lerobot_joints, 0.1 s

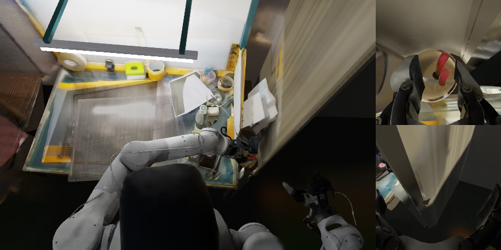R joints -161 -66 162 -125 -19 -49 19, 250 -449 206, 91 35 -25, 35 -94 -2, 126. L joints 17 -107 19 -49 24 -23 -3, 371 -316 60, -4 -84 -54, -98 12 -12, 42. Camera 17 -46 1160, 41 2 -91, 3 -100 0
{"right_j1.pos": -161.3, "right_j2.pos": -66.0, "right_j3.pos": 162.2, "right_j4.pos": -124.6, "right_j5.pos": -19.1, "right_j6.pos": -49.5, "right_j7.pos": 19.0, "right_grip.pos": 100, "left_j1.pos": 17.3, "left_j2.pos": -107.4, "left_j3.pos": 18.6, "left_j4.pos": -48.6, "left_j5.pos": 23.8, "left_j6.pos": -23.3, "left_j7.pos": -3.4, "left_grip.pos": 33}

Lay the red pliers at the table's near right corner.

{"right_j1.pos": -161.3, "right_j2.pos": -66.0, "right_j3.pos": 162.2, "right_j4.pos": -124.6, "right_j5.pos": -19.1, "right_j6.pos": -49.5, "right_j7.pos": 19.0, "right_grip.pos": 100, "left_j1.pos": 18.3, "left_j2.pos": -109.4, "left_j3.pos": 19.0, "left_j4.pos": -45.6, "left_j5.pos": 24.2, "left_j6.pos": -23.9, "left_j7.pos": -2.8, "left_grip.pos": 33}
